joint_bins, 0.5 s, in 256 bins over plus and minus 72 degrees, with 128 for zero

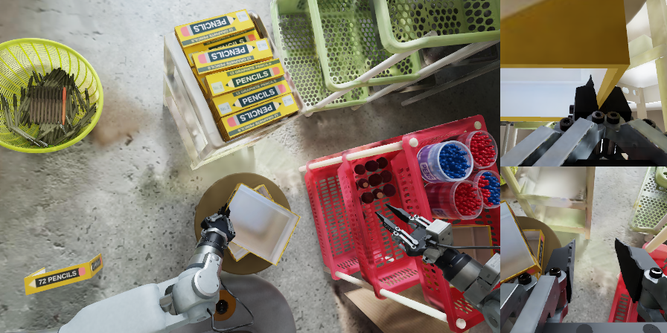R joints -170 24 149 126 88 -43 -22, 403 -333 633, 63 36 -68, 50 -87 0, 33. L joints 18 -43 43 -127 94 -32 53, 429 5 395, 61 -40 -68, 53 85 -1, 2. Camera 442 191 1253, 11 -29 -95, -3 -96 28

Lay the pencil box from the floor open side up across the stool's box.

128 128 128 128 128 128 128 93 124 129 136 130 132 134 125 0
